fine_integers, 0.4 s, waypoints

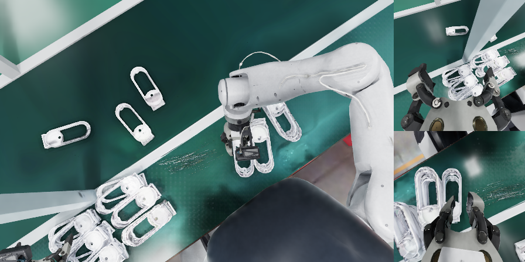R 261 -141 87, -53 28 -80, 47 88 0, 27. L 347 442 243, 74 -33 -59, -38 -92 3, 121. Camera 239 29 1196, 13 -9 -99, -56 -83 0
26079,-14057,8676,-6094,-24339,-2052,2685,34729,44196,24294,25880,-4926,12965,12060

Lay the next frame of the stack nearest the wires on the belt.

26167,-14161,8371,-5993,-24388,-1978,2782,34730,44195,24294,25879,-4926,12965,12060
